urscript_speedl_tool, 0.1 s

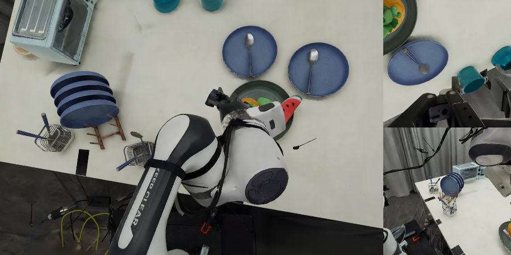R 1 625 169, -16 76 63, -87 -41 28, 41. Camera 926, -15 98 12, 99 15 0

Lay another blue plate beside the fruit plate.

speedl(in_tool([0.041, 0.112, -0.027, -0.09, 0.03, 0.03]), a=5)
rq_move(140)
